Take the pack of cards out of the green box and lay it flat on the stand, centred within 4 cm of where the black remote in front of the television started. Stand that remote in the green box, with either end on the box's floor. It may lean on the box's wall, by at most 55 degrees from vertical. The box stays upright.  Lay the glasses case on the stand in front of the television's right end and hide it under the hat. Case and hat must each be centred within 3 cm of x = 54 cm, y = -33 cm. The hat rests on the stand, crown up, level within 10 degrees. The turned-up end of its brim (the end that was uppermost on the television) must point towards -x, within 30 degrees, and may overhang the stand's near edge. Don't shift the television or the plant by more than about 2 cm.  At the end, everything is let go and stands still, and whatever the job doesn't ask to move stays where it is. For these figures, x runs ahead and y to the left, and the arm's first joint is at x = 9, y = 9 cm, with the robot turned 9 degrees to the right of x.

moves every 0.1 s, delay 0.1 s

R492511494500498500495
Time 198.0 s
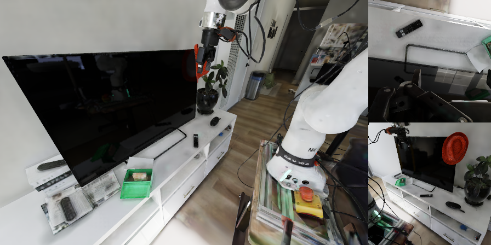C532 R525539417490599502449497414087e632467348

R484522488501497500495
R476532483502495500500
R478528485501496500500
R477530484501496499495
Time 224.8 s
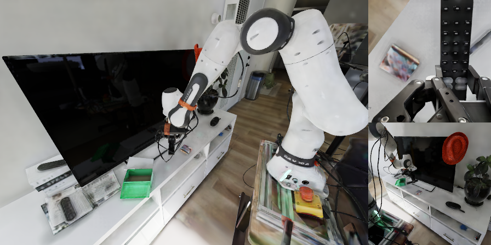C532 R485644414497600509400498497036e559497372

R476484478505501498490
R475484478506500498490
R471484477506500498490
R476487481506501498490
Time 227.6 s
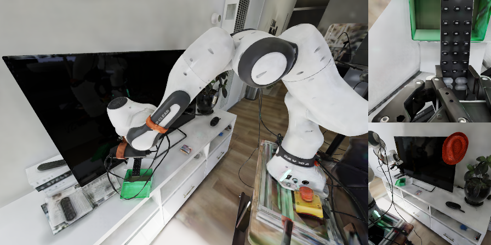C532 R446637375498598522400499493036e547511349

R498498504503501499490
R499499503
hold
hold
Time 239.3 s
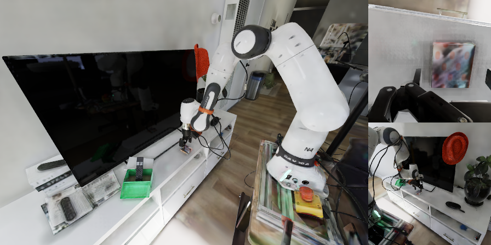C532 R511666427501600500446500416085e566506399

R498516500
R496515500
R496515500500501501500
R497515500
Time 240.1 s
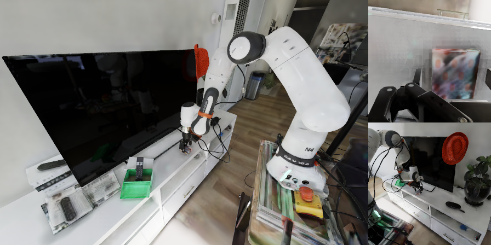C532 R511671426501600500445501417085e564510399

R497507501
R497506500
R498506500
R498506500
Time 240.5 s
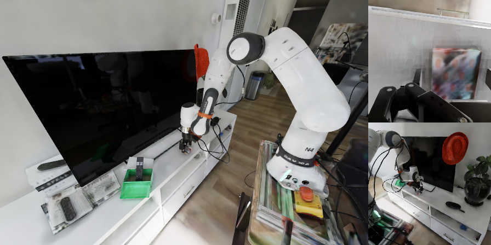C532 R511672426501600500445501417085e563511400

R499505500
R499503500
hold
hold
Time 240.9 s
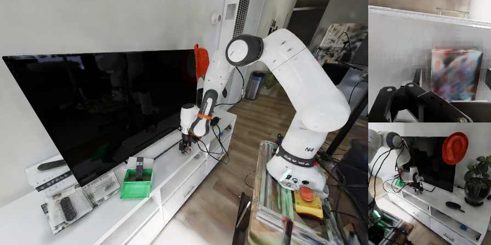C532 R510673426500600500445500417085e563512400

hold
hold
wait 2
R501499500500501500460
R501499500500501500460
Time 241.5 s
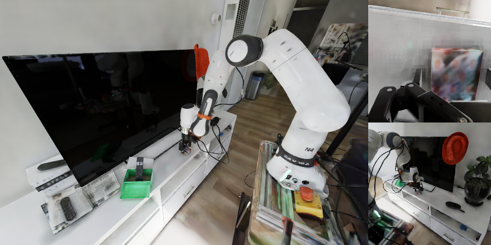C532 R510673426500600500444500417083e563512400

R501499500500500500460
R500499499500500500460
R502498498499500500460
R503499499499500499460
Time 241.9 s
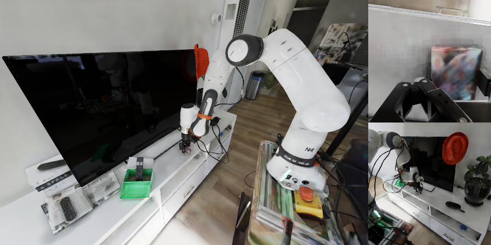C532 R510673426500600500444500417060e563512400

R507492503499500499460
R510485508
R519484520
R528484530
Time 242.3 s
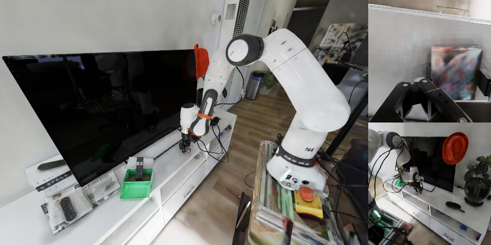C532 R510672429499600501444500417060e564512401

R528487524
R532490525
R533492524
R529493521498498499490
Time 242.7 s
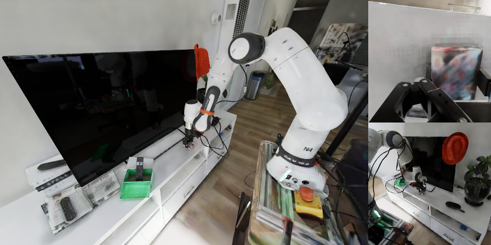C532 R516670438499600502443501418060e568510404

R528494520
R525495517498498499490
R521495514498498499490
R518496511498498499490
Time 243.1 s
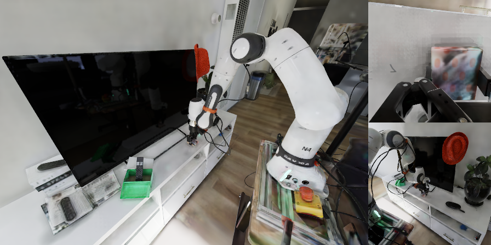C532 R523670446500600502443501418060e572510408

R514496507498498499490
R511498504498498500490
R509501503498498500490
R508503502498498500490
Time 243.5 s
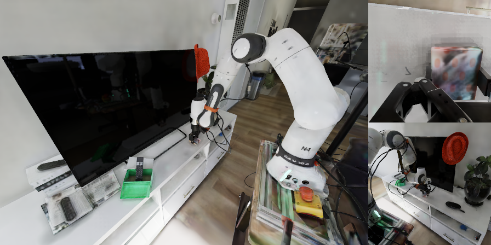C532 R527671449500600502442501418060e574511410

R507505502498498500490
R507507503498497500490
R506508504498497500490
R504506504498498500490
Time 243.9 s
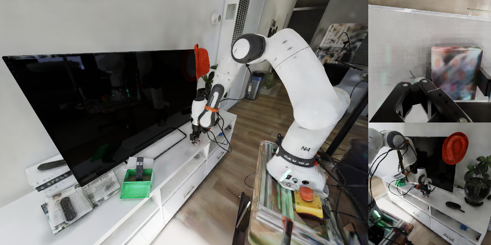C532 R528671450500600501443501418060e574511410

R502505504
R501503503
R500502502
hold
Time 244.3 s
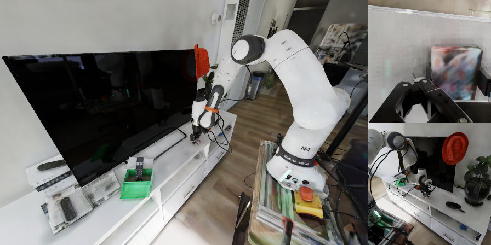C532 R529672450501600501442501418060e575512411

hold
hold
hold
hold
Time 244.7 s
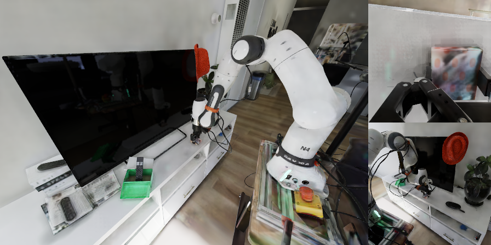C532 R529673451500600500443500418060e575512412

hold
hold
hold
hold
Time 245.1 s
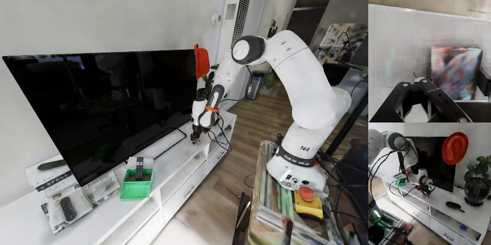C532 R529673451500600500444500417060e576513413

hold
hold
R501500499500500500528
R501500499500500500528
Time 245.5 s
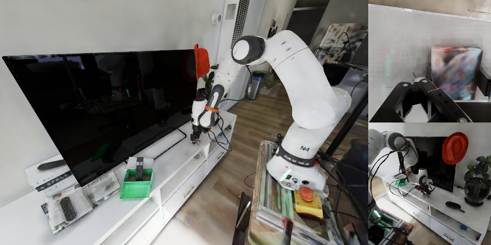C532 R529673451500600500444500417060e576513413

R501500499500500500528
R501500499500500500519
R502483501500499500510
R503465502500498500500
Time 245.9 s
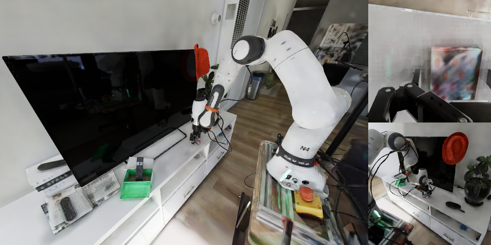C532 R529673451500600500444500417087e577511412

R512460512501491500500
R521460519502485500500
R531469526503479500500
R536478528503476500500
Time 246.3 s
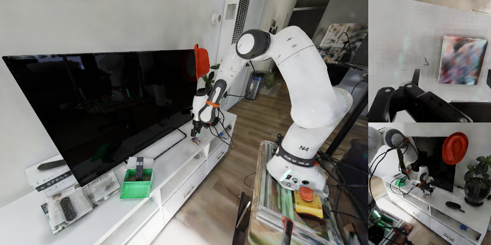C532 R530665456500600501452501412087e581508412

R528486517501482500500
R525488517501481500500
R523488519501478500500
R516489514501483500500
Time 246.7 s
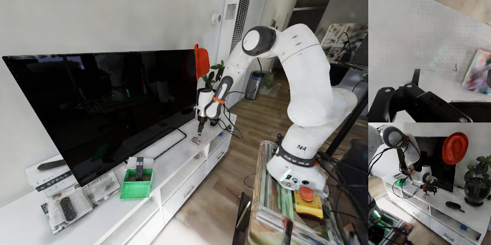C532 R540661466500600504475504403087e589505416

R520488520502481501500
R522487524502479501500
R516489519502483501500
R519488524502482501500
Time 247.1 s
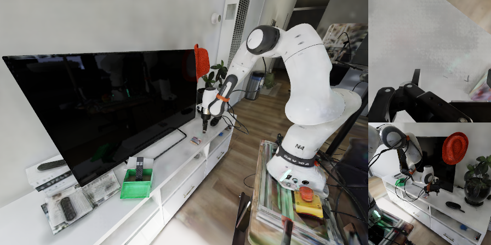C532 R547659473499600505493505400087e596504418

R520488527503479500500
R514490521502483500500
R517490524502481501500
R519490527502478501500
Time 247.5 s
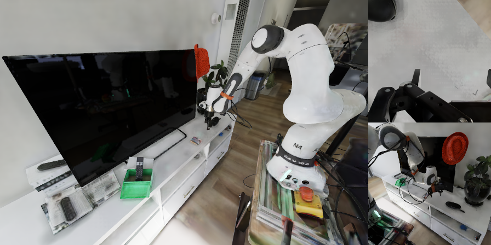C532 R554657480498600507512508401087e603504420

R514492521502483501500
R517493525502482501500
R518494528502479501500
R511497521502483501500
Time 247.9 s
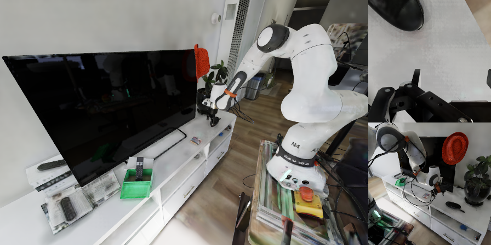C532 R560654487497600509531510406087e610504421

R514497526502481501500
R517497528502479501500
R510498522502483502500
R514497526502482502500
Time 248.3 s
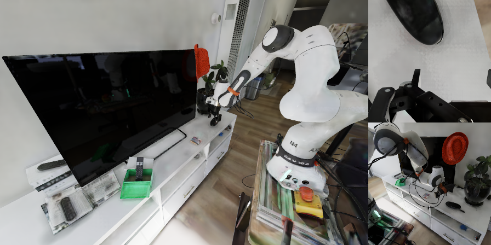C532 R566652494496599510547511412087e616505423

R516497529502479502500
R510499523501483502500
R511499525502483502500
R510500523502483502500
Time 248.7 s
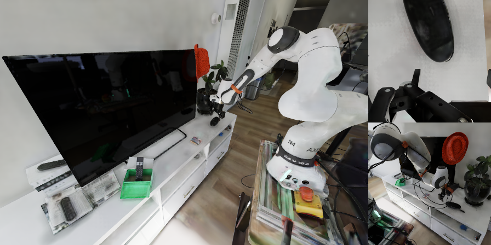C532 R573650502494599511562513423087e624507424

R509499522502483502500
R504500517501488502500
R503501515501489502500
R501501513501490502500
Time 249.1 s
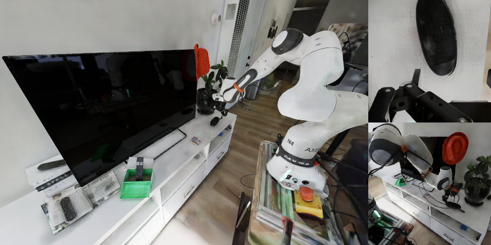C532 R577649507492599512573514433087e630510424

R500501512501491502500
R501501511500492502500
R500501510500493502500
R500502509500493502500
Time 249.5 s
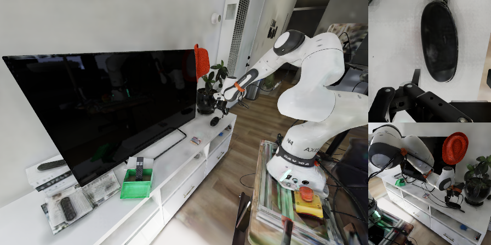C532 R580648511491599512578514440087e633511425

R499502509501494502500
R499502508501494502500
R497502506500495502500
R495502504500497502500
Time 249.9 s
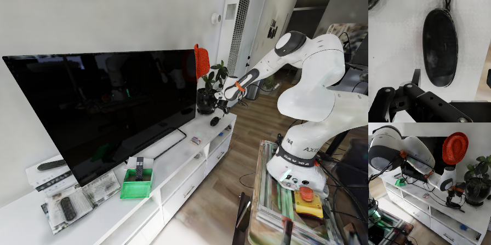C532 R582648513490599512582515444087e634512425

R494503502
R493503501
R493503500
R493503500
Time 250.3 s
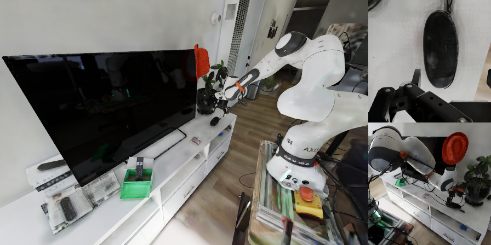C532 R582648514490599512583515446087e635513425

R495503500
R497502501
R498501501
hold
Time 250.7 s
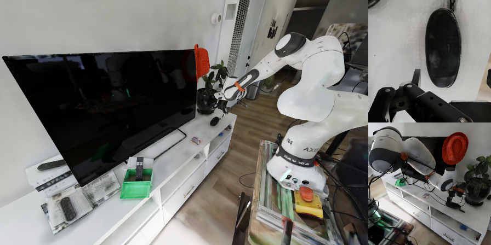C532 R580649514489599512583516446087e635514426

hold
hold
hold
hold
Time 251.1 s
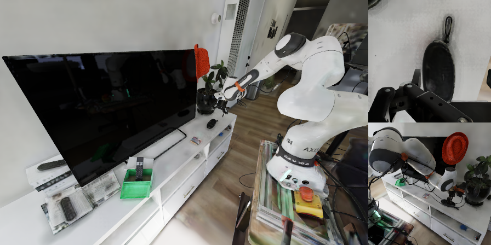C532 R580649514489599512583516446087e635514426

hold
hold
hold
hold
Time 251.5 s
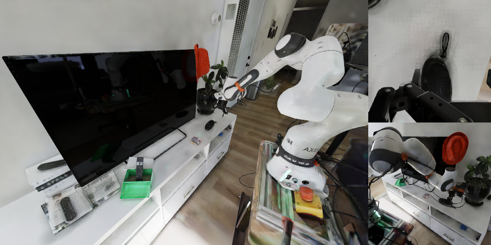C532 R580649514488599512583516446087e635514426

R489502492497499499500
R479506484495498498500
R470509476492498496500
R465511471490497494500
R466512472490498494500
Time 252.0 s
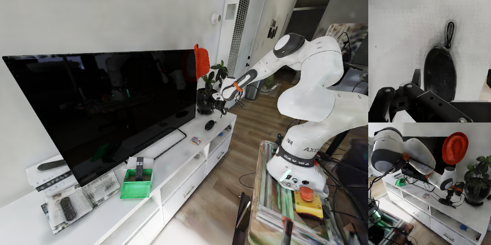C532 R573650509489599506584513448087e632515427

R469512476491499494500
R480516484493500494500
R489519490495501495500
R496523496497502496500
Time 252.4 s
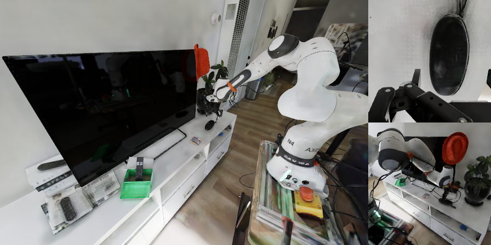C532 R564653502491600499586507450087e627516428

R502525500498502496500
R504527502499502496500
R503527503500502496500
R502520504501502496500
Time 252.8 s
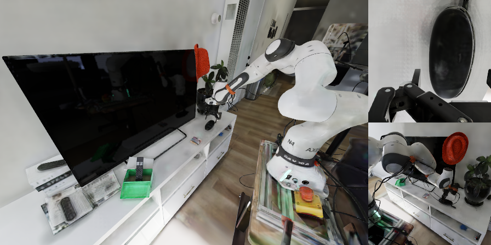C532 R564659500491600496586506449087e626520430

R501519505501501496500
R501517506502501497500
R501517506502501497500
R502514506502501497500
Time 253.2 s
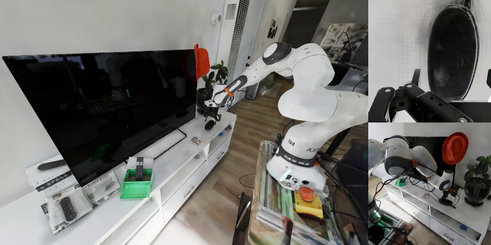C532 R563664500491600495586505449087e625524431

R502513506502501496500
R502513506503501496500
R502514505503500496500
R502514505503500496500
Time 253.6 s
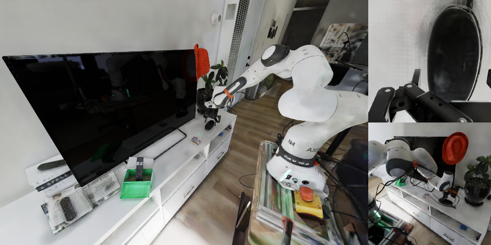C532 R563666500491599495586505448087e625526432

R502513505503501497500
R502510506503501497500
R502508506502501497500
R503506506502501496500
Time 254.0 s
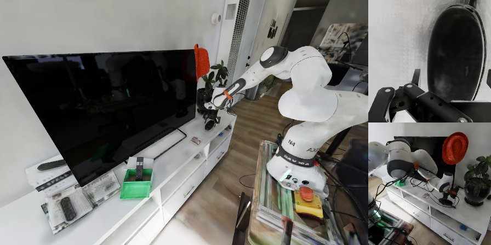C532 R563669500491599495586505449087e624527432

R503505505502501496500
R503505504502500496500
R503505504502500496500
R502504503502500497500
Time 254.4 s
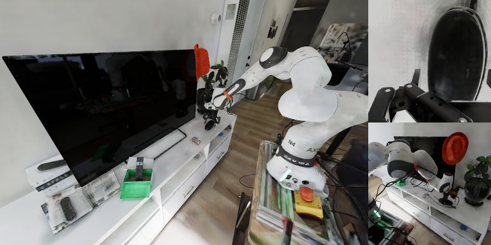C532 R563669501492600496586505449087e624528432

R501502502
R501501502
hold
hold
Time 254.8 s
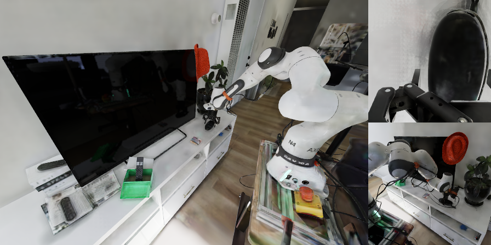C532 R563670501495600497586503449087e622528432

hold
hold
hold
hold
R500500498500500500460
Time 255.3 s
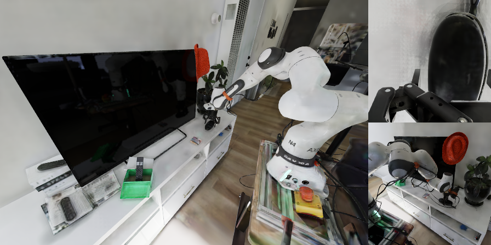C532 R564670502495600497586503448087e622528432

R500500498500500500460
R500499498500500500460
R500499498500500500460
R500499498499500500460
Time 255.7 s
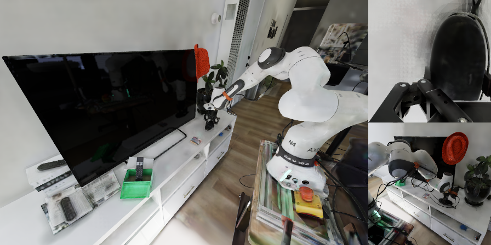C532 R564670502494600498586504449063e622528432

R500499498499500500460
R497491496499506500460
R494483494499511500490
R492481492500517500490
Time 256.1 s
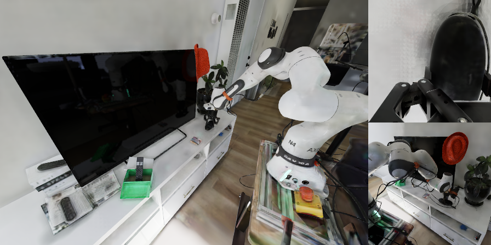C532 R563670502494600498584503446063e622528432

R490480490500521500490
R491482489499523500490
R494485490499525499490
R496487491499526498490
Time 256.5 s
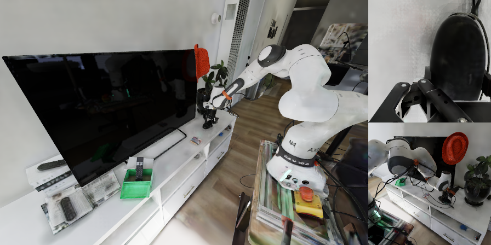C532 R559667500492600499569504428063e619525431

R497488492500526498490
R496489492500526498490
R496489492500526499490
R496489492500527499490
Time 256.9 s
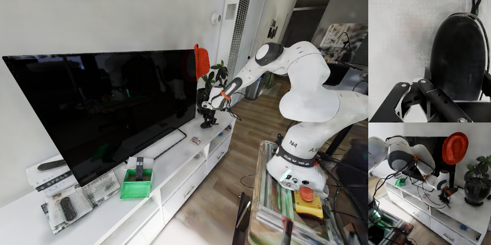C532 R557666498493600500548504412063e615522430

R496489492500527499490
R497489492500527499490
R496489492499526499490
R496489492499526499490
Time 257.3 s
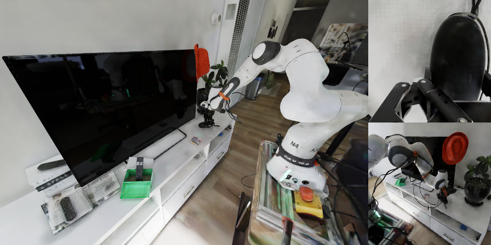C532 R555666497493600502522504403063e610519429

R496489492500526499490
R496489492500527499490
R496489491500527499490
R496490492500525499490
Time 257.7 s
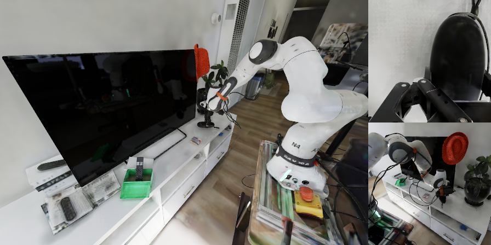C532 R553665495494600503499503400063e605518428

R497491492500523499490
R499495494499518499490
R500498494499514499490
R501502496500509499490
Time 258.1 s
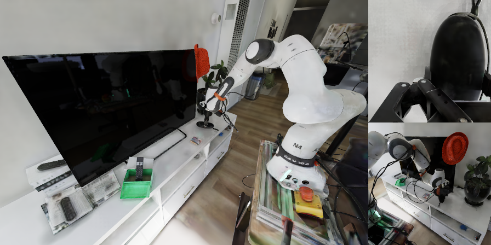C532 R552665494495600504477503403063e600516426

R502504497500505499490
R501505497
R500507498
R499508499
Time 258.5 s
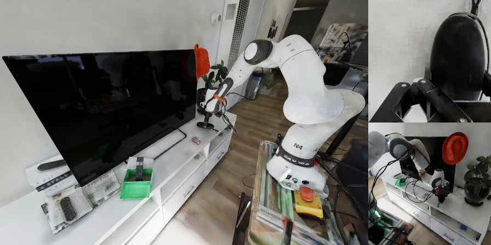C532 R552667493496600505472504404063e599517426

R499510499
R498508500
R498505501
R497502503
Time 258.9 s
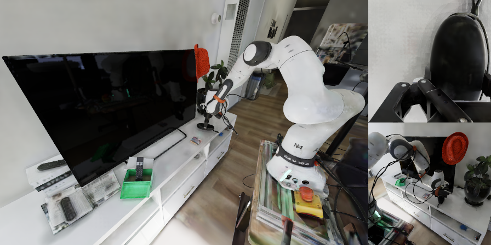C532 R553669492496600505472503404063e598518426

R497500504
R497500504
R497500504
R497500503
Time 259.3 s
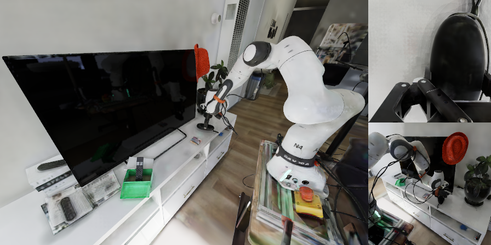C532 R553669492496600505471503404063e598518426

R498501502
hold
hold
R502501500
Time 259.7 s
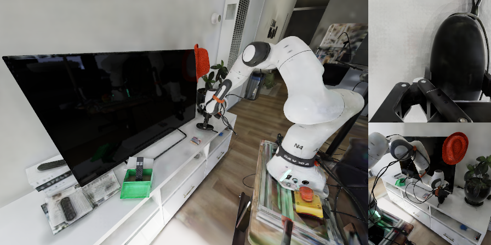C532 R552669493496600505471504404063e597518426

hold
hold
hold
hold
